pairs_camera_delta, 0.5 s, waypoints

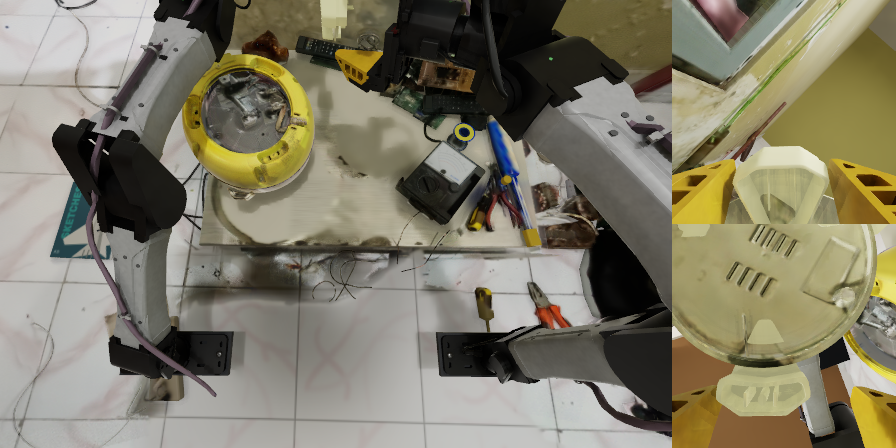R 11 -250 354, -88 -37 29, 3 58 81, 84. L -23 -419 358, 88 -43 -19, 5 49 -87, 59. Camera 644, 0 -27 -96

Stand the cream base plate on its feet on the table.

R: position x=-12 y=-13 z=-6 rotation rx=+1.9 ry=+0.7 rz=+0.9 grip=-1 | L: position x=+1 y=+1 z=+1 rotation rx=-0.2 ry=-0.7 rz=-0.2 grip=-40
